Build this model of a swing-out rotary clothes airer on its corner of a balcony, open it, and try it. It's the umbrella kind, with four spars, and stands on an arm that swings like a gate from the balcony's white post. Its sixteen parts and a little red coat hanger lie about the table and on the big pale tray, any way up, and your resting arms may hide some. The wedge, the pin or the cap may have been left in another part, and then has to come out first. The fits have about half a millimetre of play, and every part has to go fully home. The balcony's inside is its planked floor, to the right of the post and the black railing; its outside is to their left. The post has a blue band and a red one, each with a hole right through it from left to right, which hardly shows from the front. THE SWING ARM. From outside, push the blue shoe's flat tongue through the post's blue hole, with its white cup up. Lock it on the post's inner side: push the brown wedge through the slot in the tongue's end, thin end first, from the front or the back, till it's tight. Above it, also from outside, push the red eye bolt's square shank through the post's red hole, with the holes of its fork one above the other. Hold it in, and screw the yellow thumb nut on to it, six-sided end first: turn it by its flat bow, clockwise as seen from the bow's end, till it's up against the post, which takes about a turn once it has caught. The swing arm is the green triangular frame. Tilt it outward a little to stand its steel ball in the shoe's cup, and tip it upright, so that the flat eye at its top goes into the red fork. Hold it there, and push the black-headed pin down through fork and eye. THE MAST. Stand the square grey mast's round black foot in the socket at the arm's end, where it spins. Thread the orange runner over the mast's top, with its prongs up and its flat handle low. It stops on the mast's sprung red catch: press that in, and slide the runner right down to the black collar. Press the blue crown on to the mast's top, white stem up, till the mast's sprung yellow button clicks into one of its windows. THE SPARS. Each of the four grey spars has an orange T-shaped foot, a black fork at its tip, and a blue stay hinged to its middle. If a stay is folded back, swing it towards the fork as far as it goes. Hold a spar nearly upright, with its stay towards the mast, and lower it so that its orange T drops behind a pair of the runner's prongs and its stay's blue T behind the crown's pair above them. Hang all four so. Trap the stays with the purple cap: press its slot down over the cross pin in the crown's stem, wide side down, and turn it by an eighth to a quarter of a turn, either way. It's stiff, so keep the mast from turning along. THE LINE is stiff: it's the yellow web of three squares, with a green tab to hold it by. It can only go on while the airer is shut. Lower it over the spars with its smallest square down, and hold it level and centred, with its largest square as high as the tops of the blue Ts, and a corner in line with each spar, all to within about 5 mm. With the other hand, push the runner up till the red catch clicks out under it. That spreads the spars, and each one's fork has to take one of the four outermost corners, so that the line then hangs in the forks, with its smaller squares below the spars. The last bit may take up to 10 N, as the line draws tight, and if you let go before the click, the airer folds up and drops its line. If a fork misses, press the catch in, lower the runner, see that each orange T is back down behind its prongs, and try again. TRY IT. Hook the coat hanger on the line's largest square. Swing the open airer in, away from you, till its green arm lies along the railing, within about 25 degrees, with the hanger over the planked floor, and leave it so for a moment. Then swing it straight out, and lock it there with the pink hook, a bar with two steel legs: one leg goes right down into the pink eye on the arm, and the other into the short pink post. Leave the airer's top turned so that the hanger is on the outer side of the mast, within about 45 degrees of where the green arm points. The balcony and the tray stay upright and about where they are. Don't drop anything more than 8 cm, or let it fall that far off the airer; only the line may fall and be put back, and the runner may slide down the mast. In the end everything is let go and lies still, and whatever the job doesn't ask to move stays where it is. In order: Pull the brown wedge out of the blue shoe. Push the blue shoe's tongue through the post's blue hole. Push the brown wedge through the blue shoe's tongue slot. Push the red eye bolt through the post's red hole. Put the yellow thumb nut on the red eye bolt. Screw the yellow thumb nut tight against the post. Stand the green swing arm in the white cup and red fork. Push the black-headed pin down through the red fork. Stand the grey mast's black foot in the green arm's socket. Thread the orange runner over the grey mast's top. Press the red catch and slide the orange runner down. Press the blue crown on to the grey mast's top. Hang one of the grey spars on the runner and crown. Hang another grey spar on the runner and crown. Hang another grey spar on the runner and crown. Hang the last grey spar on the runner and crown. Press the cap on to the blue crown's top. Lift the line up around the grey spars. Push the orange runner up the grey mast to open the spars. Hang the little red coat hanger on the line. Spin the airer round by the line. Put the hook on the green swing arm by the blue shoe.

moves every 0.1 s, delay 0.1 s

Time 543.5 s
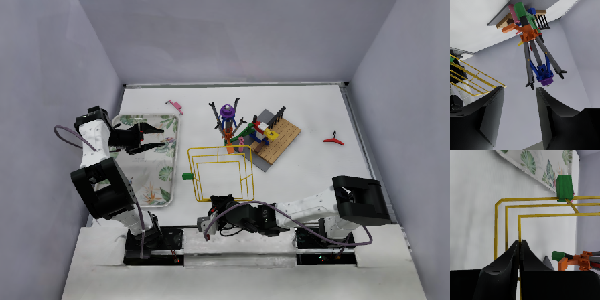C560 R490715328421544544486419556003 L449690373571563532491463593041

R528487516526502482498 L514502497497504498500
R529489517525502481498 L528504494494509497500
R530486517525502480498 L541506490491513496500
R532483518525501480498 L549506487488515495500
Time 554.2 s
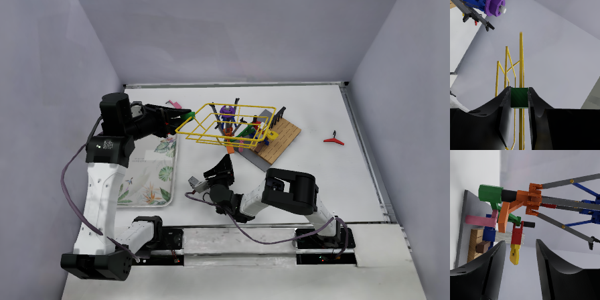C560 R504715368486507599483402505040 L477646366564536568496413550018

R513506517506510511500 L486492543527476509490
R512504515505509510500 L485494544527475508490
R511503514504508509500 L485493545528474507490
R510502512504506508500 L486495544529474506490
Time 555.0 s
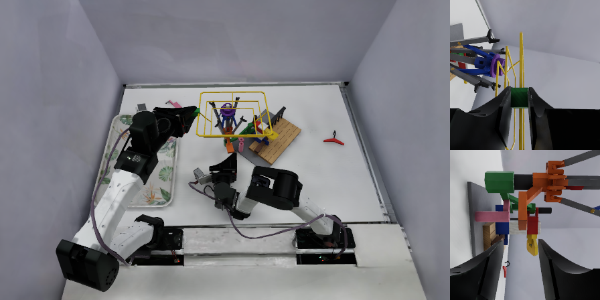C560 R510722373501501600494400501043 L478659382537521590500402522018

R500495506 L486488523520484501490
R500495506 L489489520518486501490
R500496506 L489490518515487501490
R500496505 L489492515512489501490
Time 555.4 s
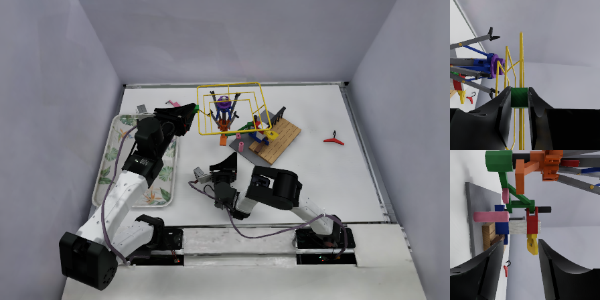C560 R511722374502501600496400501043 L476660386529510595500401510018

R499498503 L490494512510490501490
R497499501 L490496511509491501490
R497500500 L490498511508491501490
R497500500 L491499511507492501490
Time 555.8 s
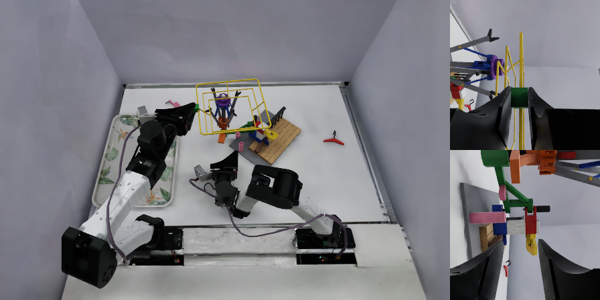C560 R511721375503500600497400500043 L476661387527505596500400505018

L491498510506492502490
L491497509505493502490
L491497508504493502490
L491497508504493502490
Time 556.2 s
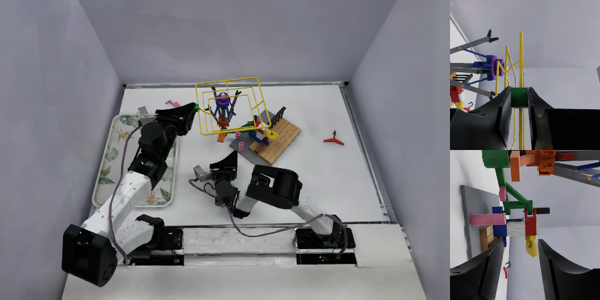C560 R511721375501500600497400500043 L476662388526503597500400503018

L491497508504493502490
L491497508504493502490
L492497507503493501490
L493497505502494501490
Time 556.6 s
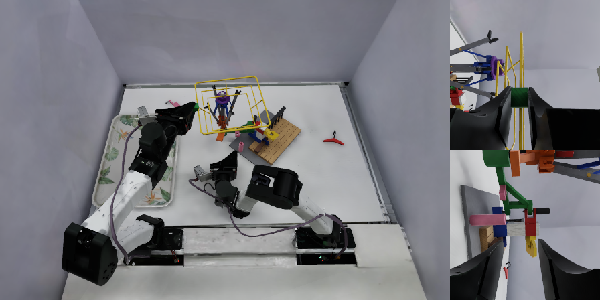C560 R511721375501500600497400500043 L475662389524501597501400501018

L495498503502496500490
L496498502
L496498502
L496498501
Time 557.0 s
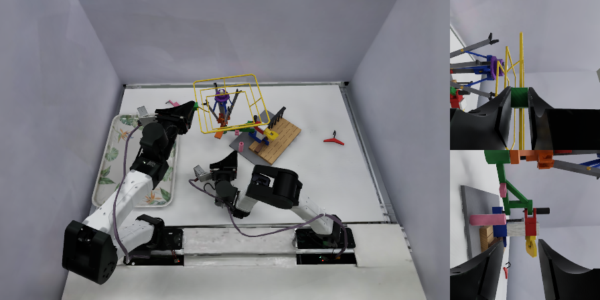C560 R511721375501500600497400500043 L475661390522500598501400500018

L496498501
L497498501
L497498500
L498498500
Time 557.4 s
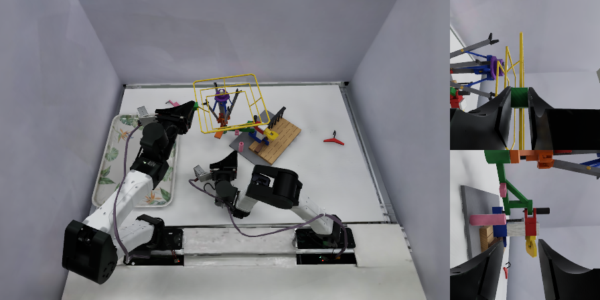C560 R511721375501500600497400500043 L475661390521500598501400500018

L498498500
L498498500
L498498500
L498498500
L498498500
L499498500
L499498500
L499498500
L499498500
L499488499
L500477498501500499490
L501470497
L502466496
L507475499500507500490
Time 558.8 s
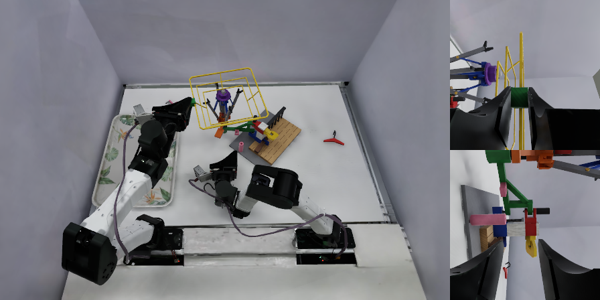C560 R511721375501500600496400500043 L472656391516498599501400498018

L510485504498512501490
L513496513497517502490
L517503519496521502490
L522505520497525502490
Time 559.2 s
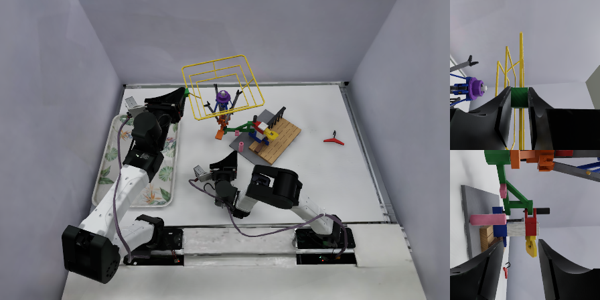C560 R511721375501500600496400500043 L468650394513496599501400496018

L525500518499528501490
L525491516501529499490
L525485515503529498490
L524484514504529498490
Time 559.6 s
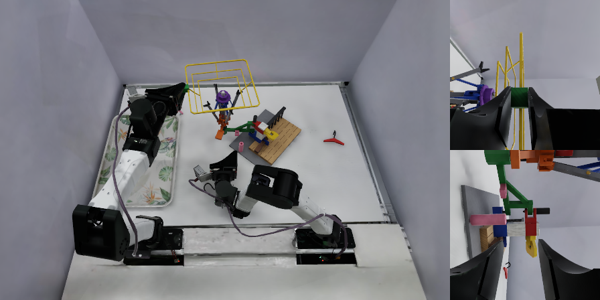C560 R511721375501500600496400500043 L467654404524503597502400502018

L524486513504529498490
R494499506500502501500 L523488513503528498490
R487498513500503502500 L522488513503528498490
R482498518500504502500 L521488512503528498490
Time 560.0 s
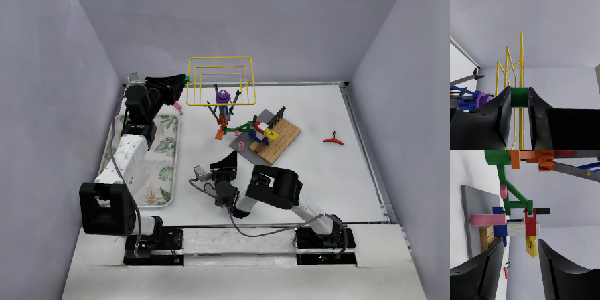C560 R510720375502500600497400500043 L468654412538502593502400501018

R481500521500505501500 L519489512503528499490
R484505519499505498500 L518490511502527499490
R484507518499505497500 L518492511502527499490
R484506518499505497500 L518495509501526499490
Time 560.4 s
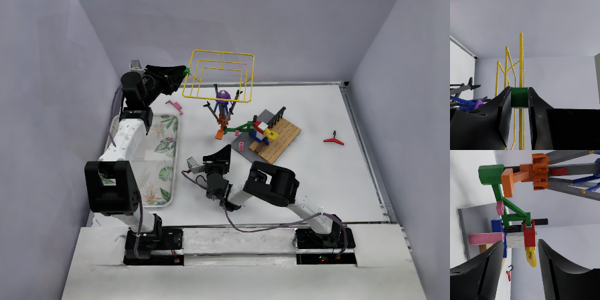C560 R504719381506499600501400499043 L468652421550500587501400499018

R484505519499505497500 L517499507501526499490
R486504518499505497500 L517507501499523499490
R489504515499505497500 L516510495499520499490
R491505512499504497500 L516511491499517499490
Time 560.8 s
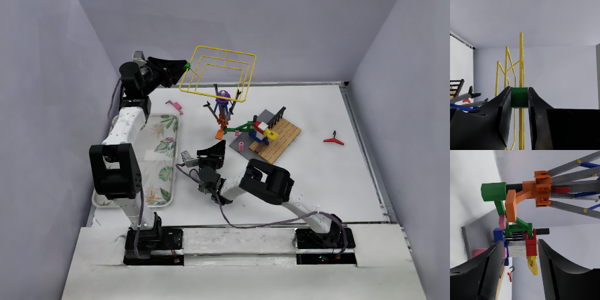C560 R499719387510499599501400499043 L468654427560500580501400499018

R493505508499503497500 L515506490500515498490
R494505507499503496500 L514505490500514498490
R495505507499503496500 L513507491499514499490
R494505508499503496500 L512510492499513499490
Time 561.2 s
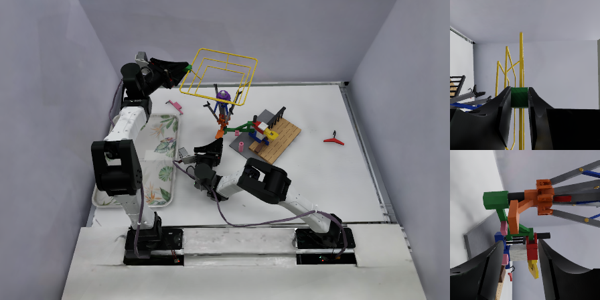C560 R496720389512499599501400499043 L469656428563499577500400498018

R495506508498503496500 L512512493498513499490
R495505508498503496500 L512511493498513499490
R497504506499502497500 L512508491498513499490
R498505504 L511505490499512499490
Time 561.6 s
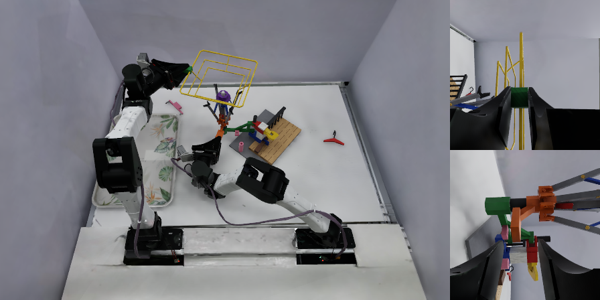C560 R495720391514499599499400500043 L470659429565499576500400499018

R500505502 L511502489499512499490
R499504501 L511501489499511499490
R499502501 L511502489498511499490
R499502501 L511503489498511499490
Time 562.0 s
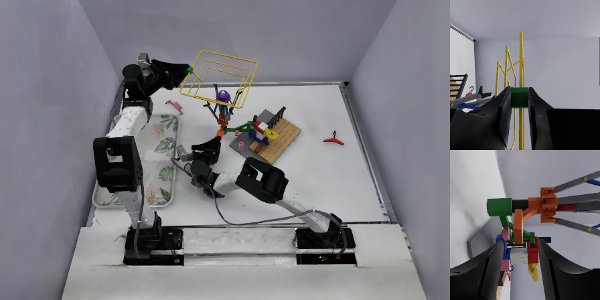C560 R495721392515500599498400500043 L470659429565499576500400498018

L511503490498511499490
L509502491499509500490
L507499492500507500490
L505496494501505500490
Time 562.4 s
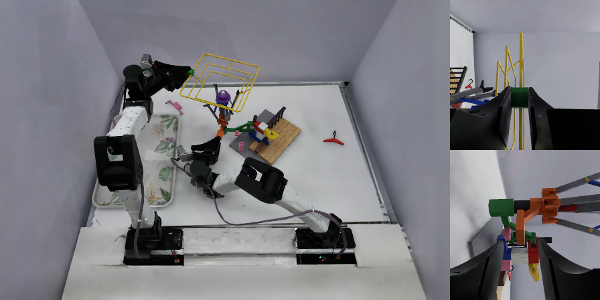C560 R494722392515500599498400500043 L471660427570500572499400500018

L503496496
L502497498
hold
hold
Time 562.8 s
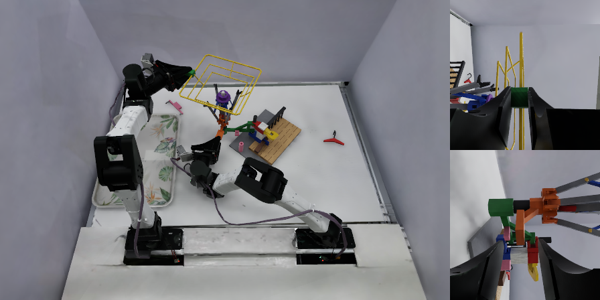C560 R494722392515500599497400500043 L472659426573499569499400500018

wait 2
R503499504500500500494 L501499495501497501490
R506499508500500500494 L502497490502495501490
R507499511500500500491 L502501488502493502490
R507499513500500500495 L501502485502492502490
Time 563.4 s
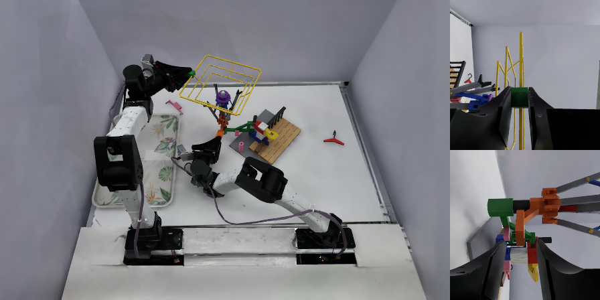C560 R495722393517500599497400500038 L472661425572500570499400501018

R504499511500499500495 L502501489503494502490
R500499509 L503503493503496502490
R497499507 L502505497502497502490
R496499506500497500500 L502508498501498502490
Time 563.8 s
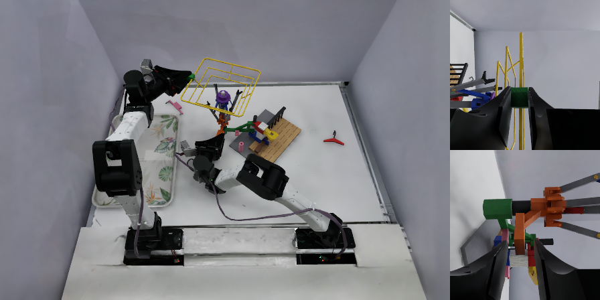C560 R498722397519500598497400500033 L472662423568500573499400501018

R495499505500497500500 L503507498
R496500507 L503506497
R497501508 L503506497
R497501509 L503506497
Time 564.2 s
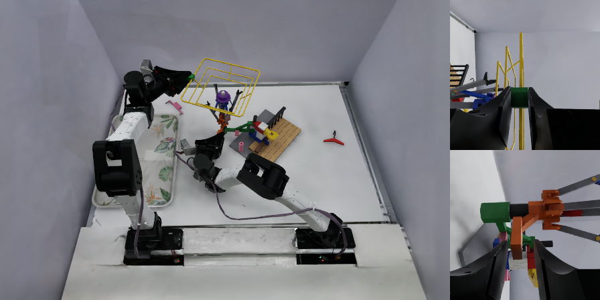C560 R498721398519499598498400499033 L472662424568500573499400500018

R497503507499497499500 L504506497
R496503504499497499500 L504506497
R495503502499497499500 L503504498
R495503501500497499500 L502500498
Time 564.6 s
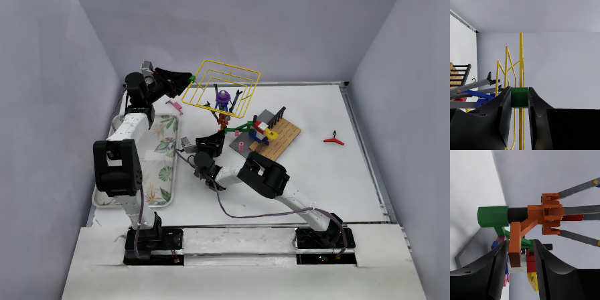C560 R499721400519499598498400500033 L472664423568501574500400501018

R495503501 L500496498
R495503501 L500496498
R496501501 L500496498
R498499501 L500495498
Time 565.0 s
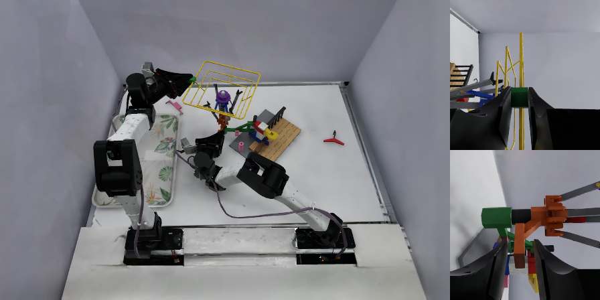C560 R498722400518499598497400500033 L472665423567501574501400501018

R499498500 L500496498
L500498499
hold
hold
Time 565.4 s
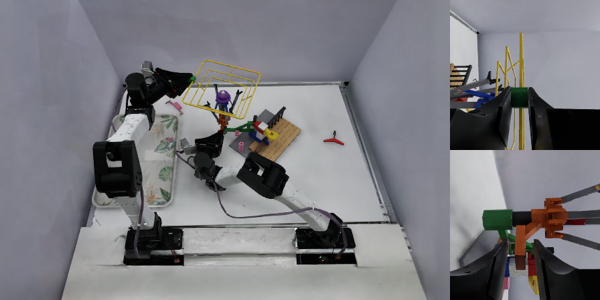C560 R497722400516499599496400500033 L472664423567500574501400500018

hold
R501499500500500501468
R501499500500500501468
R501499500500500501480
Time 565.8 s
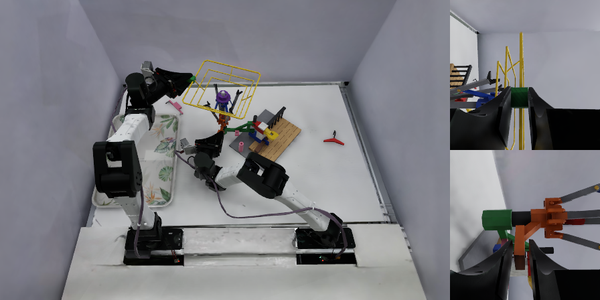C560 R497722400516499599497400500015 L472664423567500574501400500018

R500499499500500501491
R500499499500500501491
R500499499500500501491
R501500500
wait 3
L500504501
L501508501
L501512501
L501516501
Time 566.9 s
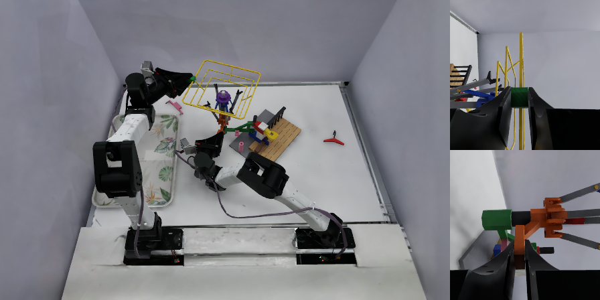C560 R497722400516499599497400499010 L472664423567500574501400499018

L501519502
L501521502
L501524503
L501527504
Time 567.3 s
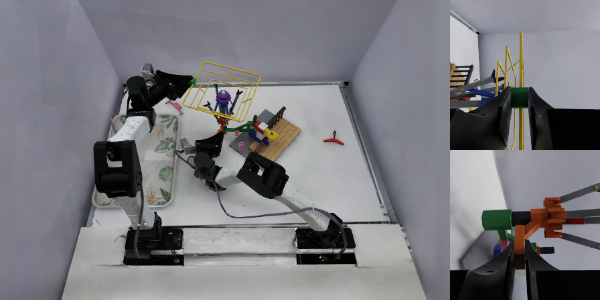C560 R497721400516499599498400499010 L472666422567499574501400498018

L501528505
L500526505
L500524504
L500519503
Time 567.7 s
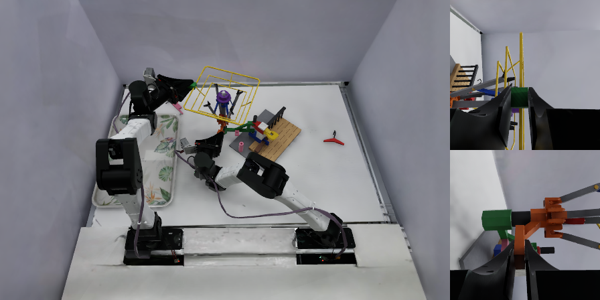C560 R497721400516499599498400499010 L473671422567500574501400498018

L500518503
L500518504499500499490
L500521504
L500523504
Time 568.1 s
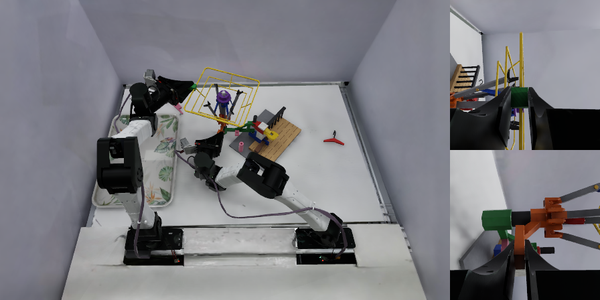C560 R497721400516499599498400499010 L473673422567498574501400497018

L500520503497500499490
L500514503
L500511503
L500511503
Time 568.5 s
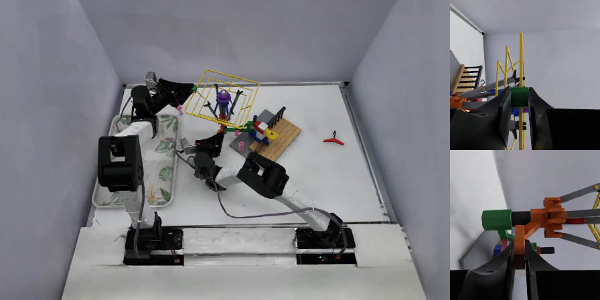C560 R497721400516499599498400499010 L473675422567498574501400497018

L500512503497500499490
L500512503497500499490
L500511502497500499490
L500509501
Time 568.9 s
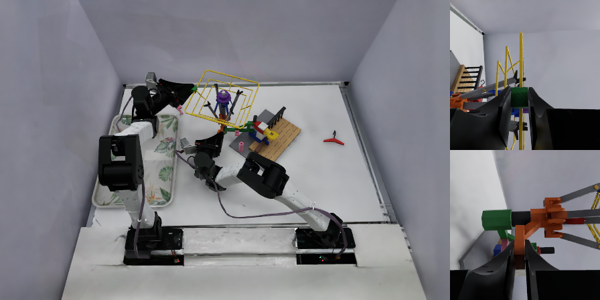C560 R497721400516499599498400499010 L473677423567499574501400498018

L500504500
hold
hold
hold
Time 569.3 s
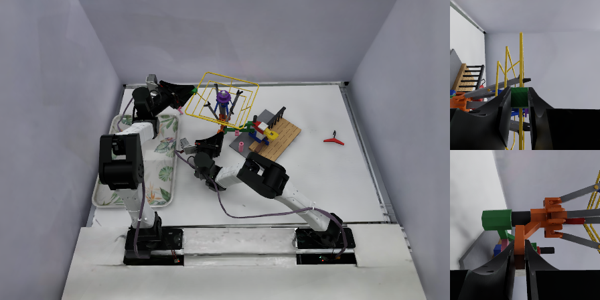C560 R497721400516499599498400499010 L473678423567500574500400499018

hold
R500496500
R500491499500500501491
R500488499
R500484499
R500481500501501503491
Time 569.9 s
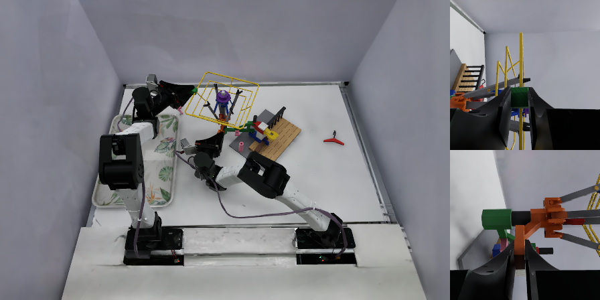C560 R498721400515500599496400501010 L473678423567499574500400499018

R500478500502501503491
R500475500502501504491
R500472500503501504491
R500472500503502505491
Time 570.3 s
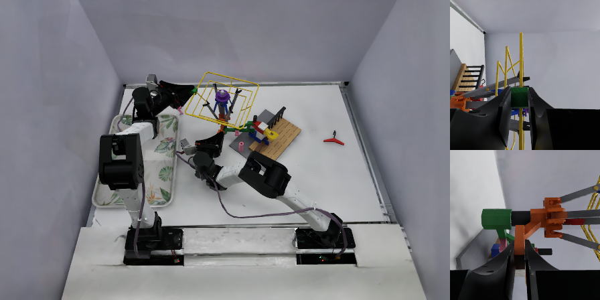C560 R498721400515501599494400502010 L473678423567499574500400499018

R500473500503502505491
R500473500504502505491
R500473500504502505491
R500473500504502505491
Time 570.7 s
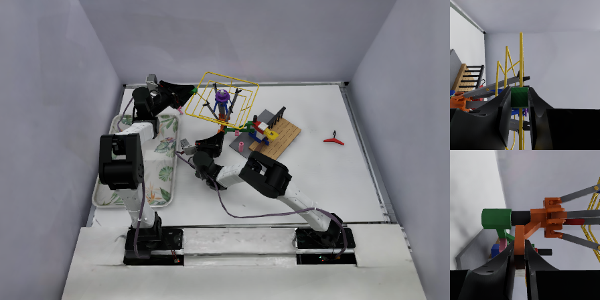C560 R498721400514502599494400503010 L473678423567499574500400499018

R500473500504502505491
R500474500504502505491
R500476500504502504491
R500480500503502504491
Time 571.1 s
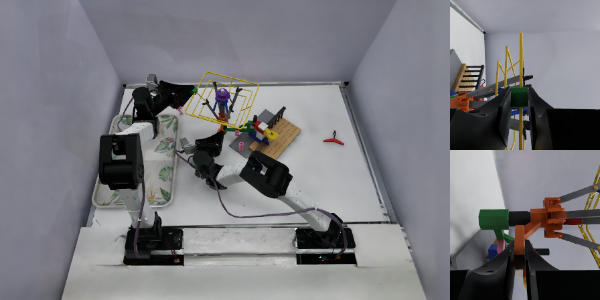C560 R498719400515502599495400502010 L473678423567499574500400499018

R500482500503502503491
R499483500503502503491
R500485500502502503491
R499487500502501503491
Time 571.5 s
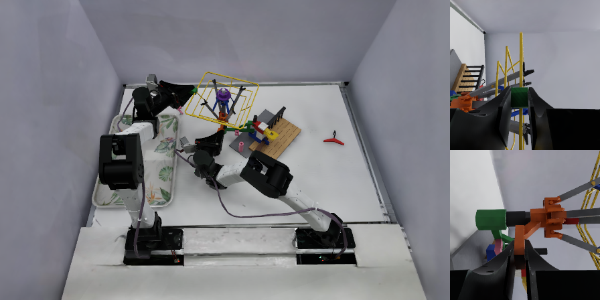C560 R498718400515501599496400501010 L473678423567499574500400499018

R499488501502501502491
R500489501
R500491502
R499493501
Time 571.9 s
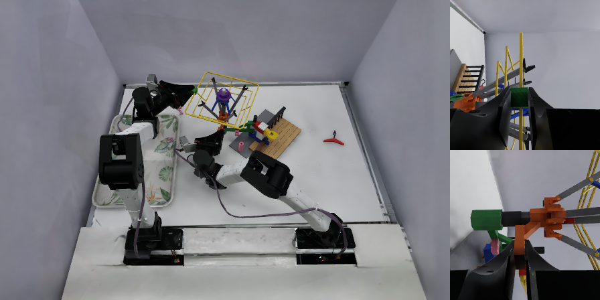C560 R498716400516500599496400501010 L473678423567499574500400499018

R499495501
R499498501
R499511501
R497528501497496498491
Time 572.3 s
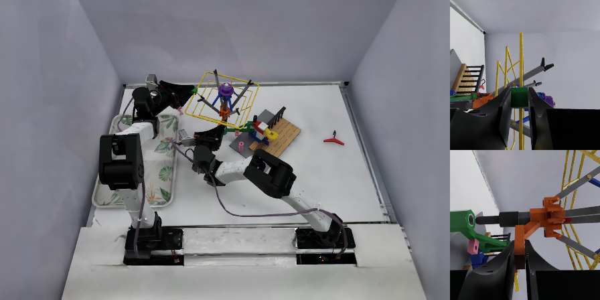C560 R499707399520497598501400496010 L473678423567499574500400499018

R494536502496495495491
R500500500500500500491
R500500500500500500491
hold
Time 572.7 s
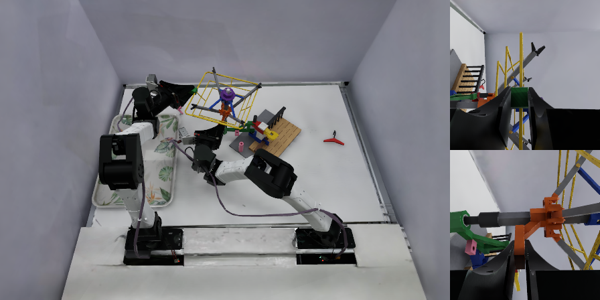C560 R499706399520496598505400495010 L473678423567499574500400499018

hold
R500501501499500498491 L501502501
R500501502498500497491 L503504501
R498501503497500495491 L503506502500501501490
R497502503496499493491 L503507503
R496504502496499493491 L503509503
